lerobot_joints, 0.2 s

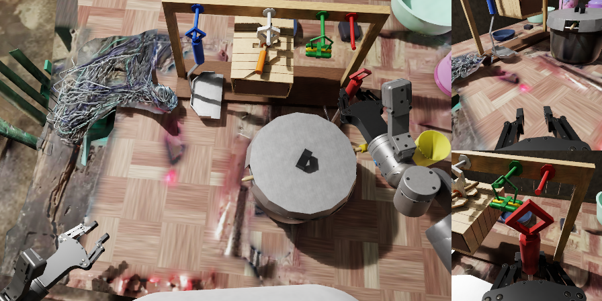R joints -4 45 -21 -103 42 10 -11, 523 -250 240, 93 22 -31, 24 -97 4, 22. L joints 39 64 22 -86 -46 -49 -26, 264 284 132, 69 -69 -20, -71 -71 0, 30. Camera 127 20 967, 35 -1 -94, -2 -100 0
{"right_j1.pos": -4.1, "right_j2.pos": 45.0, "right_j3.pos": -20.8, "right_j4.pos": -102.8, "right_j5.pos": 41.6, "right_j6.pos": 10.0, "right_j7.pos": -11.2, "right_grip.pos": 30, "left_j1.pos": 38.7, "left_j2.pos": 63.9, "left_j3.pos": 21.9, "left_j4.pos": -85.9, "left_j5.pos": -46.3, "left_j6.pos": -49.2, "left_j7.pos": -26.0, "left_grip.pos": 41}

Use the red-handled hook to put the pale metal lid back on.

{"right_j1.pos": 3.4, "right_j2.pos": 37.4, "right_j3.pos": -23.4, "right_j4.pos": -97.7, "right_j5.pos": 41.9, "right_j6.pos": 14.9, "right_j7.pos": -16.0, "right_grip.pos": 0, "left_j1.pos": 38.7, "left_j2.pos": 63.9, "left_j3.pos": 21.9, "left_j4.pos": -85.9, "left_j5.pos": -46.3, "left_j6.pos": -49.2, "left_j7.pos": -26.0, "left_grip.pos": 42}
